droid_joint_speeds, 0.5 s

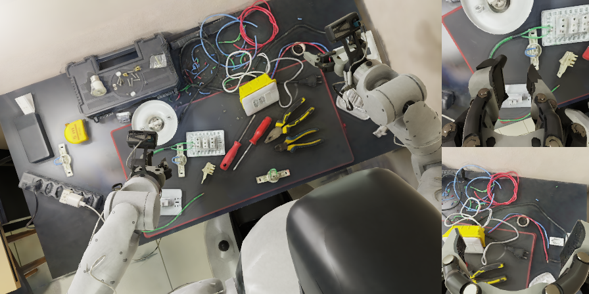R joints -68 -50 83 -135 -56 25 79, 458 -237 256, 81 14 -57, 16 -99 0, 121. L joints 98 -10 -97 -139 12 23 -64, 324 267 164, 39 -17 -91, -38 -92 1, 23. Camera 250 111 1110, 6 -2 -100, -34 -94 0

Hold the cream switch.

[0.00, 0.00, 0.00, 0.00, 0.00, 0.00, 0.00, 0.00, -1.24, -0.59, 1.28, 0.05, 0.56, 0.36, -0.84, 0.81]
